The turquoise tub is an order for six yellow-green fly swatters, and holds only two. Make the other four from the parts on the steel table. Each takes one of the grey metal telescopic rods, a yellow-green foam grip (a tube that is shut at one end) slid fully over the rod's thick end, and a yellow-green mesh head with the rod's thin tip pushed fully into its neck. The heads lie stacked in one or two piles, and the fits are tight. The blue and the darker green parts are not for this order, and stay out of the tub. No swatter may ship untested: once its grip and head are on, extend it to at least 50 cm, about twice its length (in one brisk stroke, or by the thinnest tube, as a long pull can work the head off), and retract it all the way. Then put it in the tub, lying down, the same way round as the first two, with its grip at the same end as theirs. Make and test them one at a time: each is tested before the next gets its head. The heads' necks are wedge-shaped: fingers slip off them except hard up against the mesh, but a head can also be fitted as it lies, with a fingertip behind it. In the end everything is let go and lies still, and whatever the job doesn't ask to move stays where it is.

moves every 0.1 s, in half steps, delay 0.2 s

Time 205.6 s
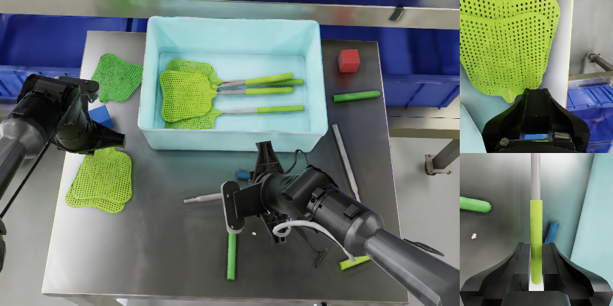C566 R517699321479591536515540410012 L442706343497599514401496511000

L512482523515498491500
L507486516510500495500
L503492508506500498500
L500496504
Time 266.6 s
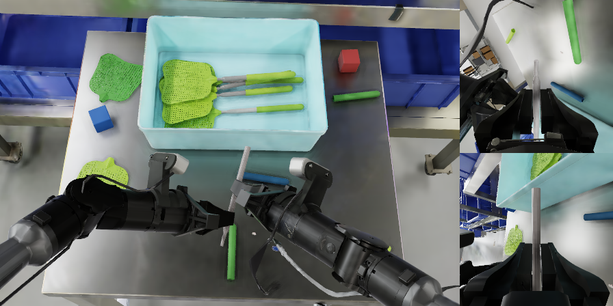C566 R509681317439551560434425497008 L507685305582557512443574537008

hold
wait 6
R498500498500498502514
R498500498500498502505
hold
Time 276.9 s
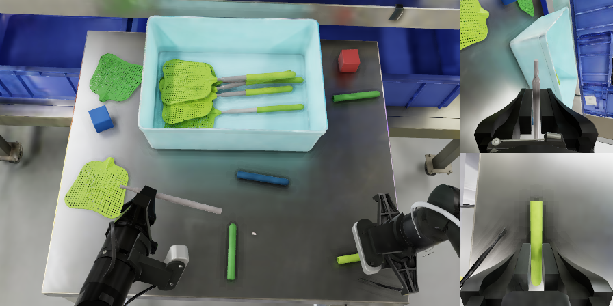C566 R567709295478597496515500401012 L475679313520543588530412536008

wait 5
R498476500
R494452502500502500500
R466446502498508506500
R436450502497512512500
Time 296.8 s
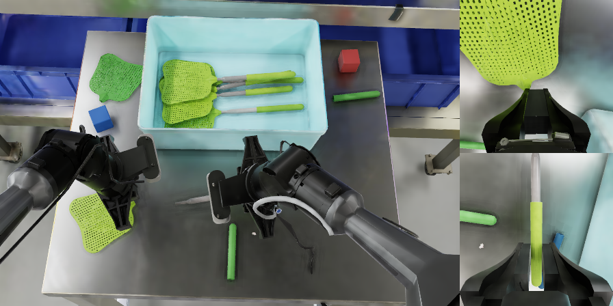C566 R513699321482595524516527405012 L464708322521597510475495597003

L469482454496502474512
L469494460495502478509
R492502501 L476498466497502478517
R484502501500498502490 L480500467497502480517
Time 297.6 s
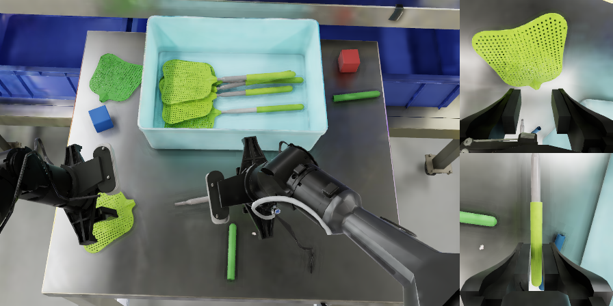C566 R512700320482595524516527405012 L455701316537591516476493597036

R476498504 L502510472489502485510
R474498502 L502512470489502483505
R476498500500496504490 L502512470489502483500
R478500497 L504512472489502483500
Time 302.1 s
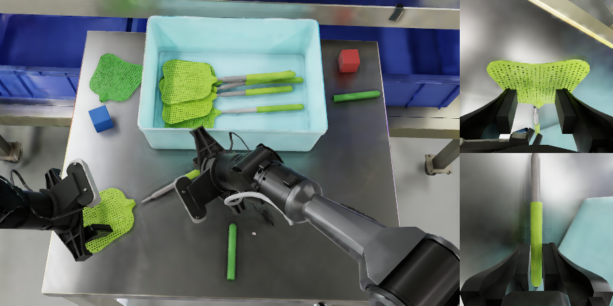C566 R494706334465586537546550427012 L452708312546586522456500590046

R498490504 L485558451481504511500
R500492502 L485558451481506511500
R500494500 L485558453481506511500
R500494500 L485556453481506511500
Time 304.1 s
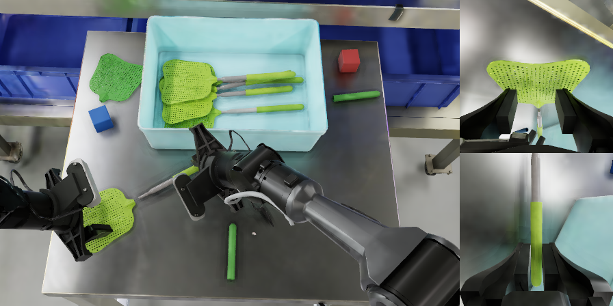C566 R492705334463585538545552428012 L452708312546586522456500590046

L485558453481506511500
L485556453481506511500
L485558451481506511500
R500496502 L485558451481506511500
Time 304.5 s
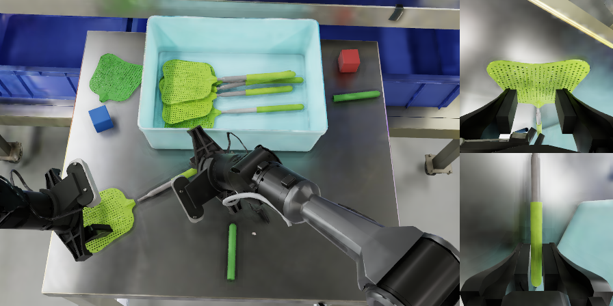C566 R492706334463585538545552428012 L452708312546586522456500590046

R500496502 L485558451481504511500
L485558451481504511500
L485558451481506511500
L485558453481506511500
L485558451481506511500
L485558451481504511500
L485558451481504511500
L485558451481506511500
L485556453481506511500
R496500496 L485556451481506511500
R492500495 L485558451481506511500
R489502493 L485558451481504511500
R489504491 L485558451481504511500
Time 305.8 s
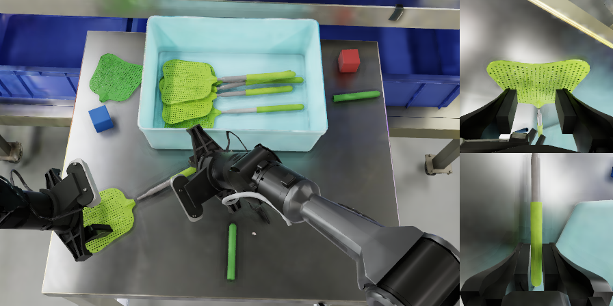C566 R491705334462584538545553428012 L452708312546586522456500590046

R496506494 L485558451481506511500
R496506494 L485556453481506511500
R496506494 L485556453481506511500
R496506494 L485558451481504511500
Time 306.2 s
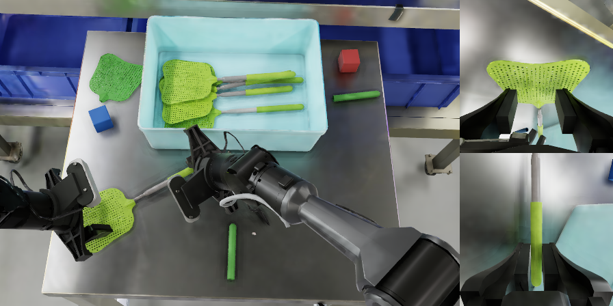C566 R490705334462584538545553428012 L452708312546586522456500590046

R496506494 L485558453481504511500
R496506494 L485558451481504511500
R496504494 L485558451481506511500
R496504494 L485558451481506511500
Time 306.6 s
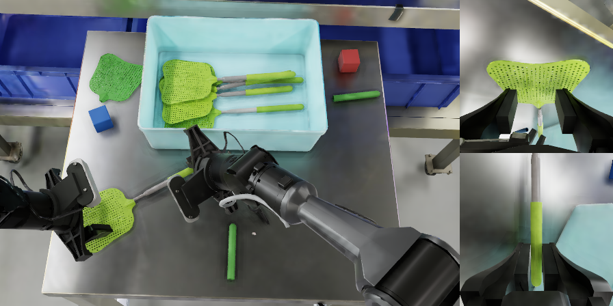C566 R490705334463584539544553428012 L452708312546586522456500590046

R496504494 L485556451481506511500
R496502496 L485558451481506511500
R496502496 L485558451481504511500
R498502496 L485558451481504511500
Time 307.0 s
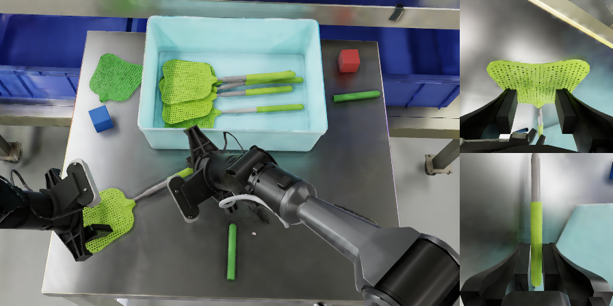C566 R490705334463584539544553428012 L452708312546586522456500590046

R498502496 L485558453481506511500
R498502496 L485556453481506511500
R498502496 L485558451481506511500
R498502496 L485558451481504511500
R504500500 L485558451481504511500
R508500503 L485558451481506511500
R512500505 L485556451481506511500
R518500507 L485556451481506511500
R523500508 L485558451481504511500
R527498512 L485558453481504511500
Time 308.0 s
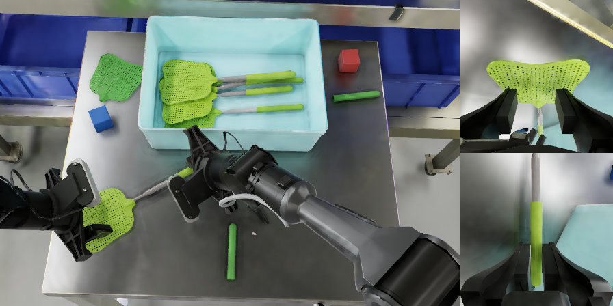C566 R490705334463585538545553428012 L452708312546586522456500590046

R525494514 L485558453481504511500
R523492516 L485556451481506511500
R521490517 L485558451481506511500
R521490517 L485558451481506511500
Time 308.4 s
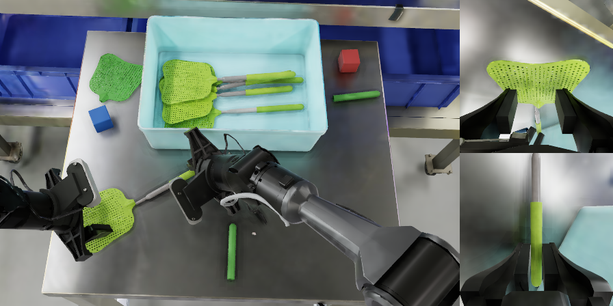C566 R491706333462585537547552428012 L452708312546586522456500590046

R521490517 L485558451481504511500
R523490516502506502490 L485558451481506511500
R519490515 L485558451481506511500
R515490513 L485558451481506511500
R507492512 L485558451481506511500
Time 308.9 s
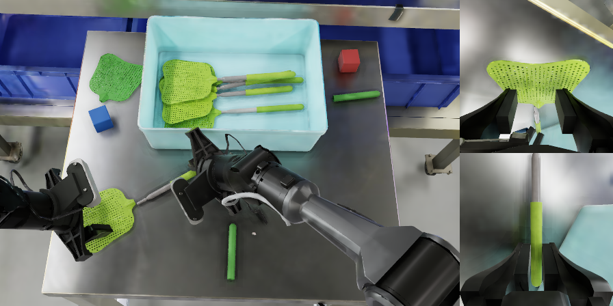C566 R492706333463585536547551428012 L452708312546586522456500590046

R502494506 L485558451481506511500
R500496504 L485558451481506511500
L485558451481504511500
L485558451481504511500
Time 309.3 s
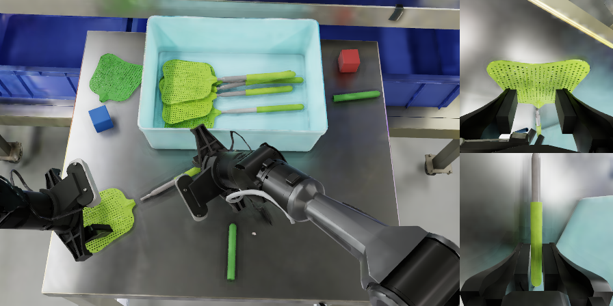C566 R493705334463585538546552428012 L452708312546586522456500590046

L485558453481506511500
L485556453481506511500
R494502498 L485556451481506511500
R490504497 L485558451481504511500
R483506493 L485558451481504511500
R485506493 L485558453481504511500
R488506495 L485558451481506511500
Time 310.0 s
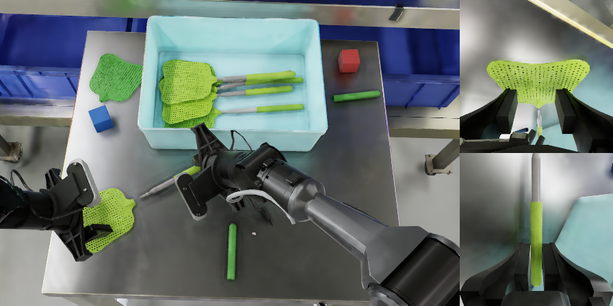C566 R493705335462584538544553427012 L452708312546586522456500590046

R490506497 L485556451481506511500
R492506499 L485558451481506511500
R492506499 L485558451481506511500
R492506499 L485558451481504511500
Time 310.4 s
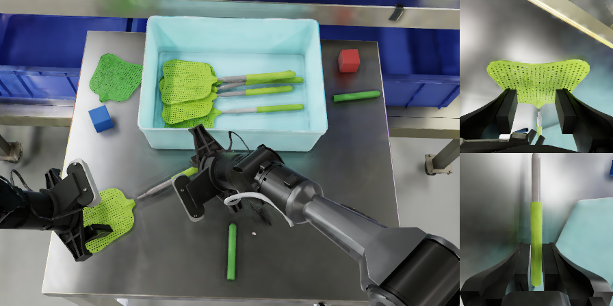C566 R492705334462584538544553427012 L452708312546586522456500590046

R494504498 L485558451481504511500
R496502498 L485558453481506511500
L485556453481506511500
L485556451481506511500
L485558451481504511500
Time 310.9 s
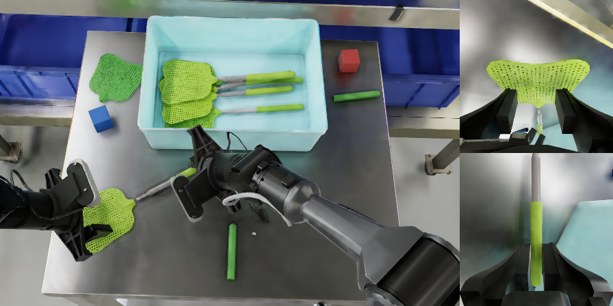C566 R492706334462584538545553428012 L452708312546586522456500590046

L485558451481504511500
L485558451481504511500
R502498498 L485556451481506511500
L485556453481506511500
L485556453481506511500
L485558451481504511500
L485558451481504511500
L485558451481504511500
L485558453481506511500
L485556453481506511500
L485556451481506511500
L485558451481504511500
R502500498500498498490 L485558451481504511500
R504500498 L485558451481504511500
R504500498 L485556453481506511500
L485556453481506511500
L485558451481506511500
L485558451481504511500
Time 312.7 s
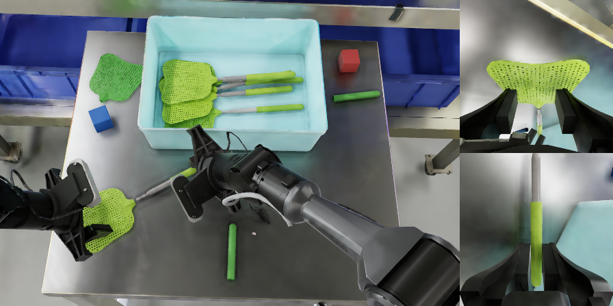C566 R492705334462584538545553428012 L452708312546586522456500590046

L485558451481504511500
L485558451481506511500
L485556453481506511500
L485556453481506511500
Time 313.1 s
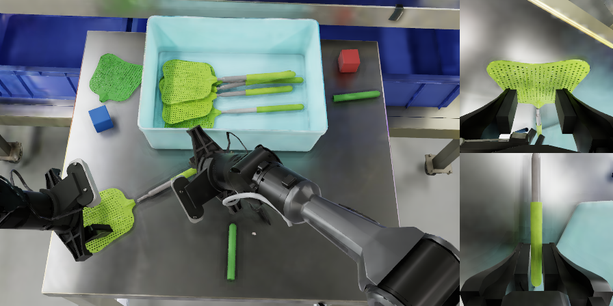C566 R492705334463585538546552428012 L452708312546586522456500590046

L485558451481504511500
R496500498 L485558451481504511500
R494502496 L485558451481504511500
R492502497 L485558451481506511500
R490500497 L485556453481506511500
R490502499 L485556453481506511500
R490502499 L485558451481504511500
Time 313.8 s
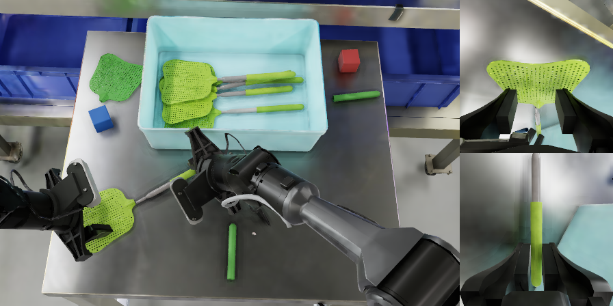C566 R491706333463585538547552429012 L452708312546586522456500590046

R490502501 L485558451481504511500
R490502501 L485558451481504511500
R490500501 L485556453481506511500
R490500501 L485556453481506511500
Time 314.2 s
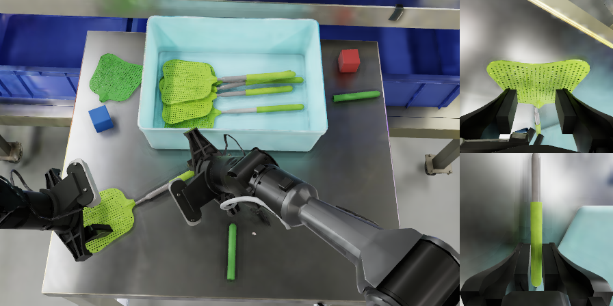C566 R491706333463585538547552429012 L452708312546586522456500590046

R490502501 L485558451481506511500
R490502501 L485558451481504511500
R492502501 L485558451481504511500
R492500501 L485558451481504511500
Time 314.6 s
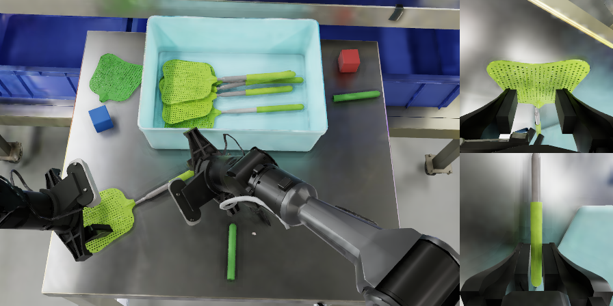C566 R491706333464585538547552428012 L452708312546586522456500590046

R494498498 L485556453481506511500
R494498498 L485556453481506511500
R494498498 L485558451481506511500
R494498498 L485558451481504511500
R496498498 L485558451481504511500
L485558451481506511500
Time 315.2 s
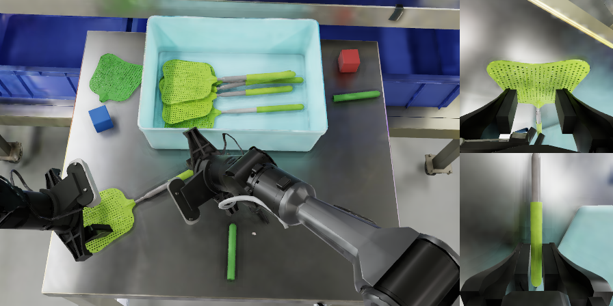C566 R490706333463585538546552428012 L452708312546586522456500590046

L485556453481506511500
L485556453481506511500
R498500498 L487556451481504509500
R491500493500498502490 L487556453483504509500
R487498489 L489554453483504509500
R483498487498498504490 L489552455485502509500
R479498483 L491550457484502507500
R475498480 L491550457484502507500
R468496476498496504490 L491550457484502507500
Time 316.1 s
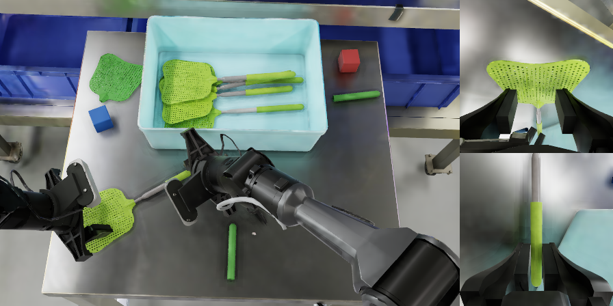C566 R489706333463585538546552428012 L452708312546586522456500590046

R464496474498494506490 L493548456484502507500
R466496474498494506490 L493548454482502507500
R462494472498494506490 L495548454482502507500
R458494469498494506490 L495548454482502505500
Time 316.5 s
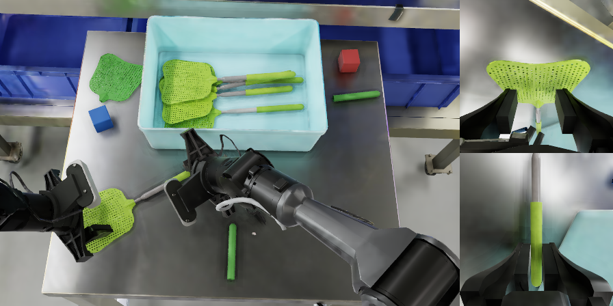C566 R489706333463585538545552427012 L452708312546586524455499589046

R458494469498494506490 L495548456482502505500
R454492467498492506490 L497546456482502505500
R449492463499492508490 L497546456484502505500
R449492463500492506490 L497546456484502505500
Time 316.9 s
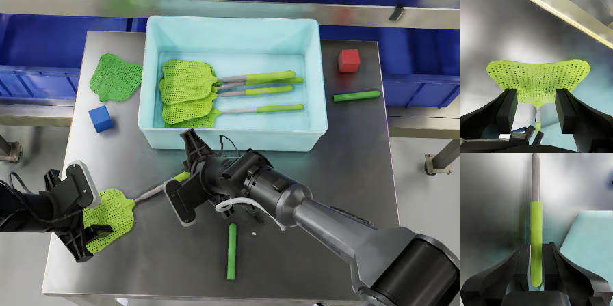C566 R489706332463585538545552427012 L452708312546586524455499589046

R452492465500492506490 L497546456482502505500
R454490467500492506490 L497546456482504505500
R456490469500490506490 L497546456482504505500
R458490469500490506490 L497546456482504505500
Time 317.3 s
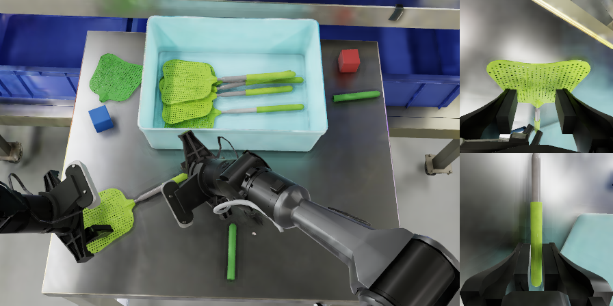C566 R488706332463585537544552427012 L452708312546586525454499589046

R458490469500490506490 L497546456482504505500
R458490469500490506490 L497546456482504505500
R458490469500490506490 L497546456482504505500
R458490469500490506490 L497546456482504505500
R458490469500490506490 L497546456482504505500
R458490469500490506490 L497546456482504505500
R458490469500490506490 L497546456482504505500
R458490469500490506490 L497546456482504505500
R470492478500492504490 L495544456484506507500
R481492487502494502490 L493544458484506507500
R494494496504496500490 L491542458487506509500
R504494506504498498490 L489542459487508509500
R532492500504506498490 L491542458487508509500
R562490496502514498490 L491544458485508509500
R578488493502520498490 L491544458485506509500
R596484498502520496490 L489546461485504509500
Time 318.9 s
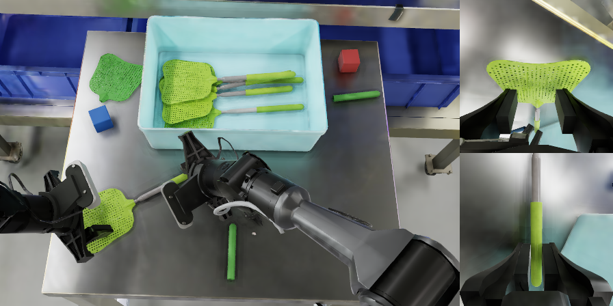C566 R489707331462585538543552426012 L452708312546586524454499589046

R607482505504520494490 L485544463485502509500
R609482509504518494490 L484544465487502509500
R611484509502516494490 L484544465487502511500
R613486506502516496490 L484546465487502511500
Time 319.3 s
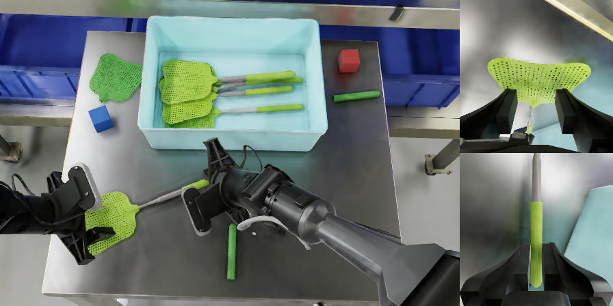C566 R499705328466585541535552422012 L453708311547585523456500590046

R611488505502514494490 L482546467487502511500
R608490503502514494490 L482546467487502511500
R610492503502514494490 L482544467487502509500
R606494501500512496490 L482544467487502509500
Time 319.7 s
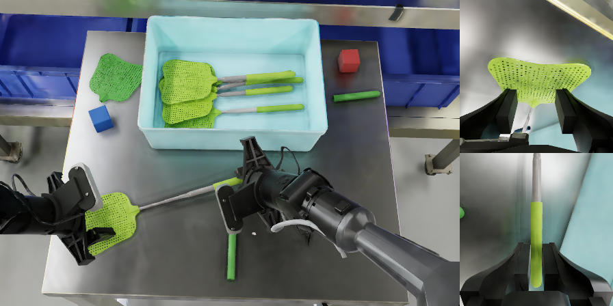C566 R513702328470584544529552420012 L453708311547585523456500590046

R608496499500512494490 L484544467487502511500
R608498497498512494490 L484544467487502511500
R606500495498512494490 L482544467487500511500
R608502491496512494490 L482544467487500511500
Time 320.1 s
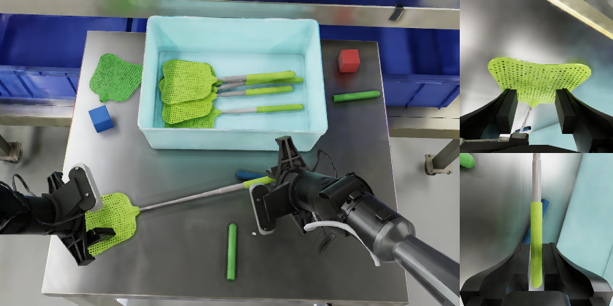C566 R529699327473584548525554419012 L453708311547585523457500590046

R607504489494512496490 L482546467487500511500
R601508487492510497490 L482546467487500509500
R577512489492508497490 L482544467487502509500
R565514488492508497490 L482544467487502511500
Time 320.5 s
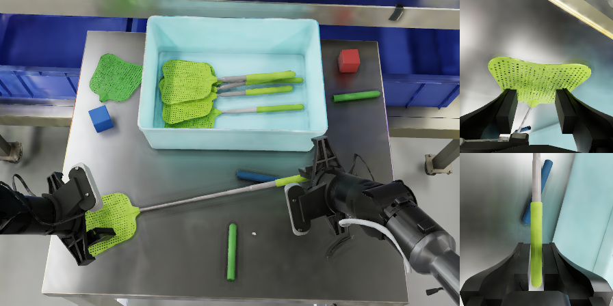C566 R543696326475583550522555420012 L453708311547585523456500590046

R559516488492508497490 L484546467487502511500
R557516488490508497490 L482546467487502511500
R553518488490508497490 L482544467487500511500
R547518487490508497490 L482544467487500511500
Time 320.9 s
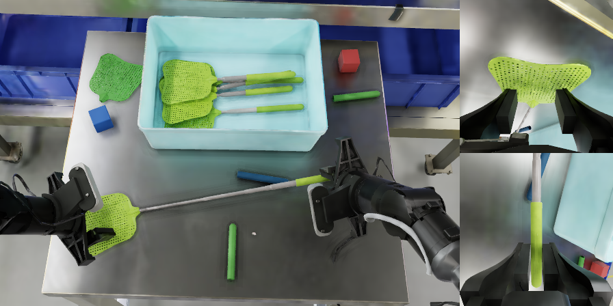C566 R549695326476582551521556420012 L453708311547585523457500590046

R543520487490506499490 L482546467485500509500
R541522489490506499490 L482546467485500509500
R539522489490506499490 L482544467487502511500
R537522489490506499490 L482544469487502511500
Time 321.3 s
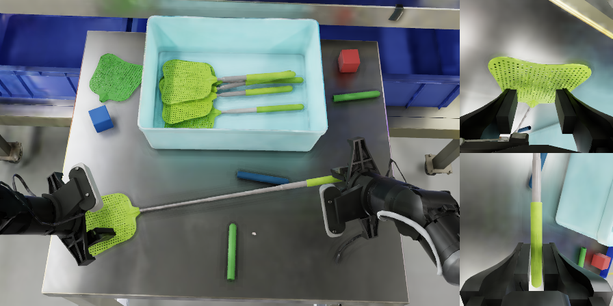C566 R553694325476582551520556419012 L453708311547585523456500590046

R535522490488506499490 L482544469487502511500
R529522490488506499490 L480544469487500511500
R523522490490506499490 L480542469487500511500
R521522491490506499490 L480544469487500511500
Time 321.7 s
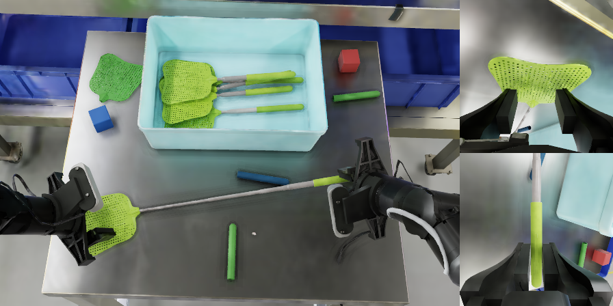C566 R556694325476582552519556419012 L453708311547585523456500590046

R521522491490504499490 L482544469487500511500
R522522493490506499490 L482544469487500511500
R518520493492504499490 L480544469487500511500
R512518495494502498490 L482544467487502511500
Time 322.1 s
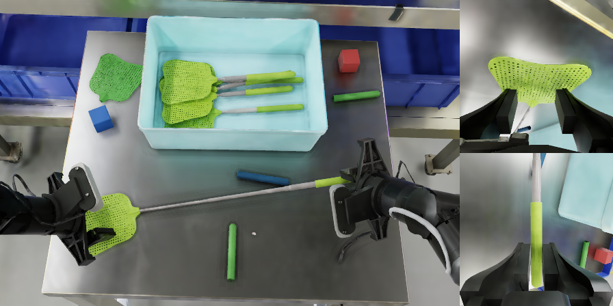C566 R556694325477583551518555419012 L453708311547585523456500590046

R508516497494502498490 L482544467487502511500
R504512498 L482544469487502511500
R502506500 L480544469487500511500
L480544469487500511500
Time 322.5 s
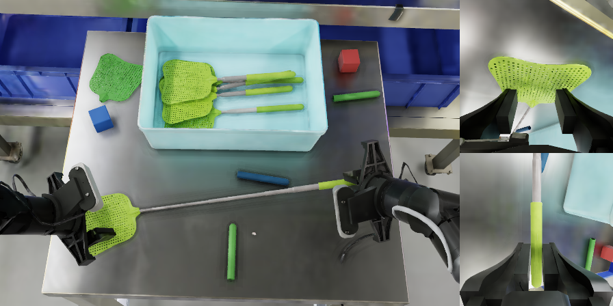C566 R558696324478584549517553417012 L453708311547585523456500590046

L480544469487502511500
L482546469487502511500
L482544469487502511500
L480544469487502511500
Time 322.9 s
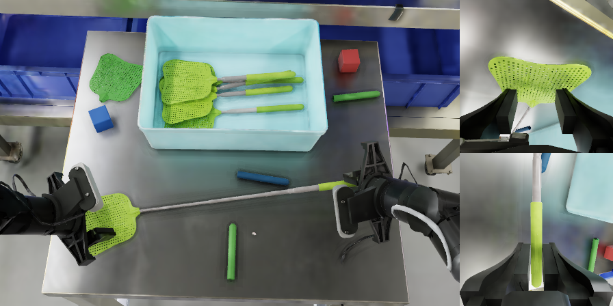C566 R558697324478585548516552416012 L453708311547585523456500590046

L480544469487500511500
R472498500 L480546465487502511500
R446498500502496498490 L481550461485502511500
R420498501502496496490 L481552459483502511500
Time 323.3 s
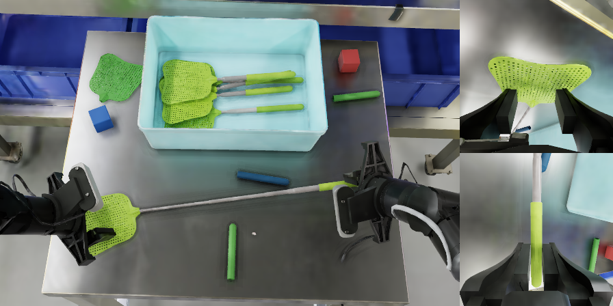C566 R558697324478585548516552416012 L453708311547585523456500590046

R400498499502494498490 L481552457483502511500
R395500495500494500490 L481552455483502511500
R395500493502492500490 L481554455483504511500
R391500493502492500490 L481556451481504511500
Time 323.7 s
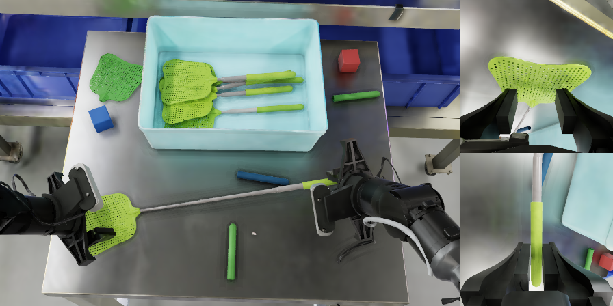C566 R548696325482586549519551416012 L453708311547585523456500590046

R393500493502492500490 L481558449481504511500
R393502491502492502490 L481558449481504511500
R395504489500492502490 L481556451481504511500
R397506489500492502490 L481556453481504511500
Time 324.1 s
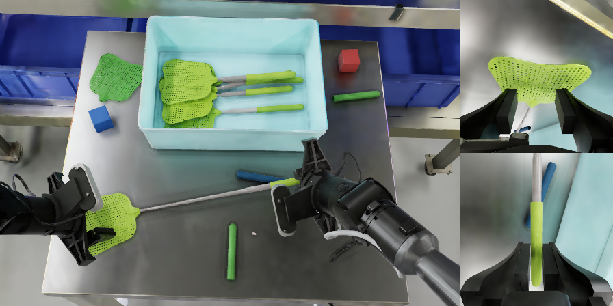C566 R535697325482585549523552418012 L453708311547585523456500590046

R397506489500490504490 L481556453481504511500
R395508487500490504490 L481556451481504511500
R397508487500490504490 L481556451481504511500
R397508485500490504490 L481556451481504511500
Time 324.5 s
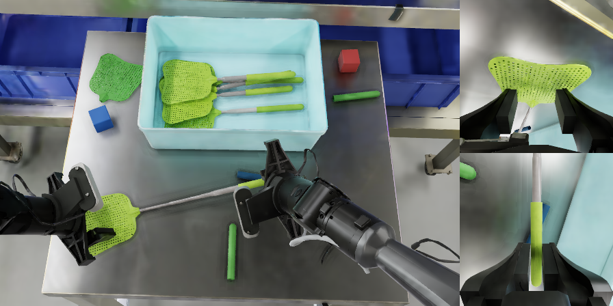C566 R521699326481585548526552419012 L453708311547585523456500590046

R397508485500490504490 L481556451481504511500
R401504485500492504490 L481556451481504511500
R411500482500492506490 L481556451481504511500
R418494479501494508490 L481556451481504511500
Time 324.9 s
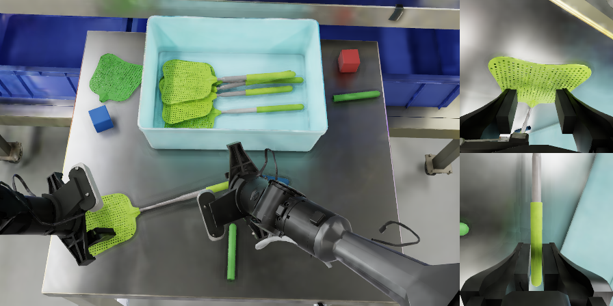C566 R507702326479586547530552420012 L453708311547585523456500590046

R428490479501494510490 L481556451481504511500
R436486476503496510490 L481556451481504511500
R440482478503496512490 L483556451481504511500
R440480478503496512490 L485556451481504511500
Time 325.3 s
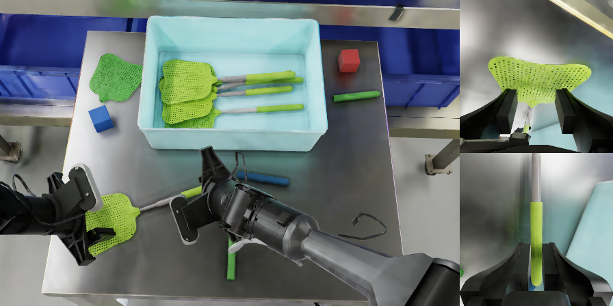C566 R496705325477586546533551421012 L453708311547585523456500590046

R444474478503496514490 L485554453481504509500
R448470477503494516490 L485554453481502509500
R450464479503494516490 L485554453481502509500
R444462478505492520490 L487554453481502509500
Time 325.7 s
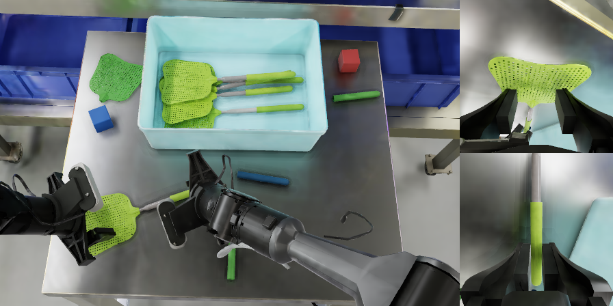C566 R492706324476585546532552421012 L453708311547585523456500590046

R438460474505492522490 L487554453480502507500
R432456473506490524490 L489552453480502507500
R434458472504490524490 L489552453480502507500
R428456471504490526490 L489552453480502507500
